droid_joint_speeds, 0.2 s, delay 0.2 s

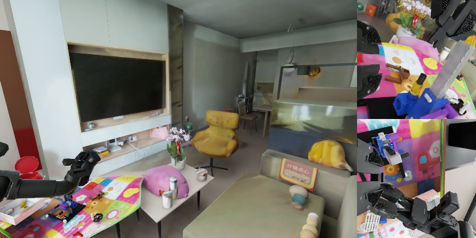R joints -68 -25 66 -67 -13 -41 95, 410 -8 251, -42 44 -80, 26 90 36, 12. L joints -6 57 -49 -119 -20 10 6, 427 79 149, 73 -62 -28, -51 -22 -84, 17. Camera -243 -1218 1021, 89 39 -24, 41 -91 0

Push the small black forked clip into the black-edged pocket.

[-0.12, 0.18, 0.19, 0.09, 0.29, -0.22, 0.23, 1.00, -0.60, -0.33, -0.22, 0.66, -0.13, -0.50, -0.67, 0.79]
